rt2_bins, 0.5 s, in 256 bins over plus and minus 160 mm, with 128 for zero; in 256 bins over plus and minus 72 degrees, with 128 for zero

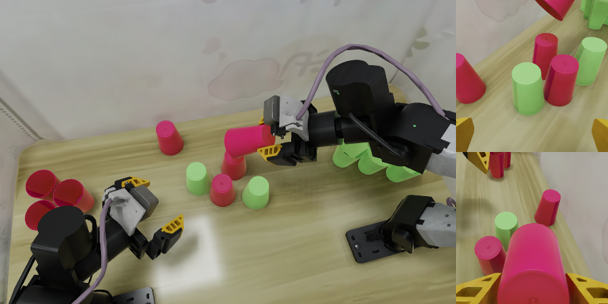R 219 -68 185, 33 78 -54, 94 -31 12, 45. L 165 146 130, 48 -77 -41, -85 -53 0, 87. Camera -5 61 713, 37 -10 -92, -25 -97 0

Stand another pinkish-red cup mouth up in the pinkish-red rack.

0 105 152 157 181 141 143 161 121 105 204 70 152 106 15
